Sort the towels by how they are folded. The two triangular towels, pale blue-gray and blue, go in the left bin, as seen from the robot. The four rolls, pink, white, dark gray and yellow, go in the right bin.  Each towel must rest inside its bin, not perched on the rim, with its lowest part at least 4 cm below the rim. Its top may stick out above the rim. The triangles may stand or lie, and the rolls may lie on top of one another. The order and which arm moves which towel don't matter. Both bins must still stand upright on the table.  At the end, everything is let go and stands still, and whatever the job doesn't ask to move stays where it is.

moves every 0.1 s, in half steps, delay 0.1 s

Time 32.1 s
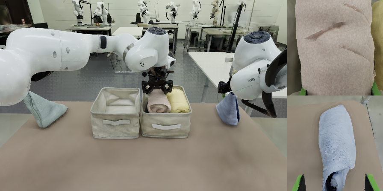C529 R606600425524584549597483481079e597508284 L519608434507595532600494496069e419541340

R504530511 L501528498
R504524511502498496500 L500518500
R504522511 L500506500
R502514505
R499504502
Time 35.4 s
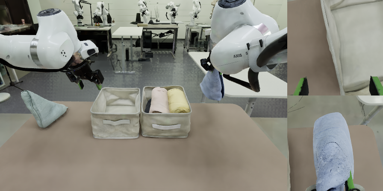C529 R576568425526577558597479486027e594507275 L440588422512590541598496480081e406508282

R384470493501498498490 L368490484507510499500
R380470496502498496490 L368490484505510498500
R379474493502498496490 L370488485505508498500
R376478494502498496490 L370490485505508498500
R378484495 L371490483507510499500
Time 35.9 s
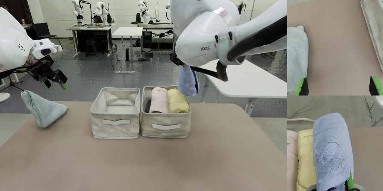C529 R544561422525577559597477489027e589508281 L405585418516588545596497472081e404508273

R381488494501498498490 L370490485507510499500
R376492494501498498490 L376490485505508498500e463496498
R376492494504498497490 L383490486505508498500e463496504
R376498494 L415494493503508499500
R376502494503498499490 L442496497
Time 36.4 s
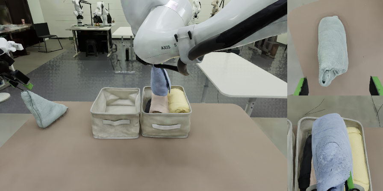C529 R512560419524576560597476492027e580511295 L372583414520585549594498465081e397507272

R377504497501498498490 L481496502
R376504496502498496490 L491498500
R383502495 L498502499
R391500497503498499490
R425498500
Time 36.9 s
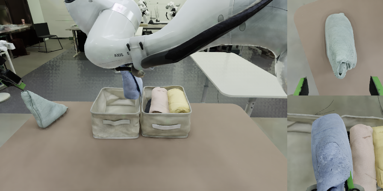C529 R480563416524575562596474494027e564522309 L368582414521585548593498464081e396507273

R448496502
R480494504
R494492504
R505494504
R504494502
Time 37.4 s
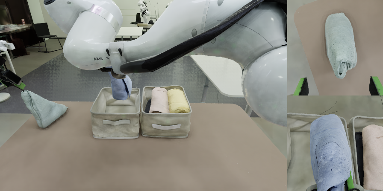C529 R470564416524575562596474494027e556528313 L367582414521585548593498464081e396507273

R502496501
R502496501
hold
hold
hold
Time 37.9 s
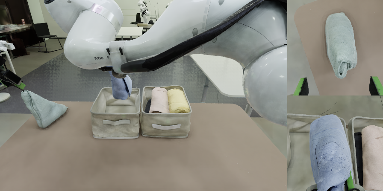C529 R470563416524575562596474494027e556528313 L367582414521585548593498464081e396507274

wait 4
R500518500 L502514505497500501500
R500536500 L505528509492500503500
R500568500503502499490 L510554520482500505500
R500584500503504499490 L514564527474502508500
R501596498 L511564528474502508500
R502596501502504501490 L509556524477500507500
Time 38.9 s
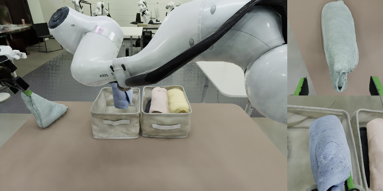C529 R471578416526574562596473493027e557528314 L370594417517592536593497463081e393506283

R505592503 L505538513485500504500
R505592503 L506526512488500503500
R505572503 L503518508490500502500
R507552503 L506520507490500502500
R504534502 L504512506
